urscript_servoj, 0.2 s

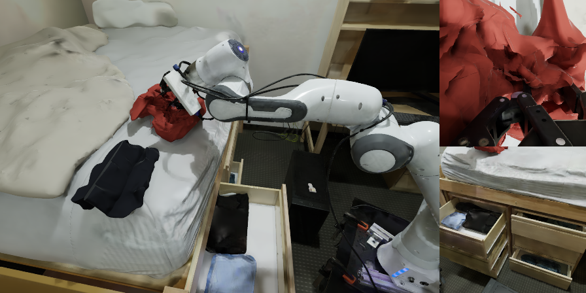R joints 12 44 -1 -50 0 147 89, 917 183 87, 78 16 -60, 59 11 80, 41. Camera 340 667 484, 43 -62 -65, -82 -57 0
servoj([0.2066, 0.7666, -0.0162, -0.8703, 0.0024, 2.5615, 1.5540])
rq_move(137)

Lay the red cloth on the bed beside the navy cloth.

servoj([0.2061, 0.7467, -0.0161, -0.9041, 0.0029, 2.5753, 1.5529])
rq_move(53)
